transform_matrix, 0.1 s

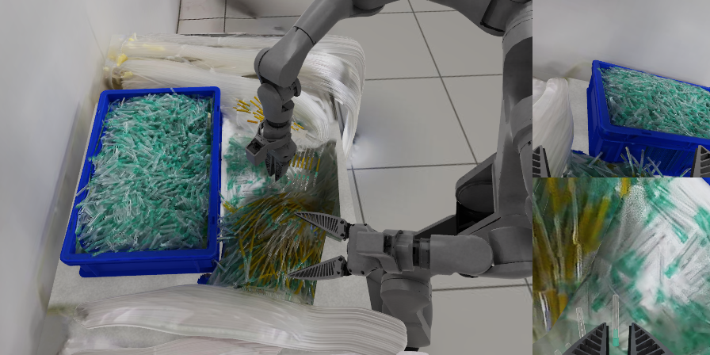R 475 -38 54, 1 -1 -100, 85 -52 1, 17. L 360 257 244, 94 0 -35, 11 -94 31, 119. Camera 328 649 1068, 14 -55 -83, -97 -25 0
right matrix: 0.525 0.851 0.006 0.475 0.851 -0.525 -0.012 -0.038 -0.007 0.012 -1.000 0.054; gripper: 0.017
left matrix: 0.326 0.113 0.938 0.360 0.329 -0.944 -0.001 0.257 0.886 0.310 -0.345 0.244; gripper: 0.119

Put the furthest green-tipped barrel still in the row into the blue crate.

right matrix: 0.524 0.851 0.004 0.476 0.851 -0.524 -0.001 -0.032 0.001 0.004 -1.000 0.053; gripper: 0.016
